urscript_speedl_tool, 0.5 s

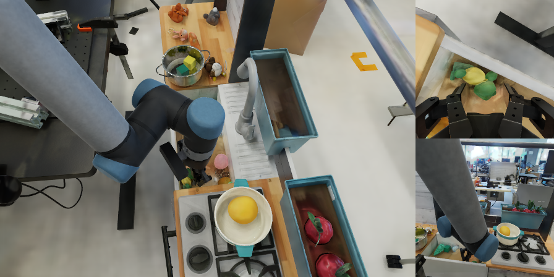R -40 725 263, -15 99 -5, -54 -4 84, 52. Camera 669, 1 89 46, 100 -1 0

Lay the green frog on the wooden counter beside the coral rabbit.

speedl(in_tool([-0.001, 0.001, 0.005, 0.00, 0.00, 0.00]), a=5)
rq_move(255)
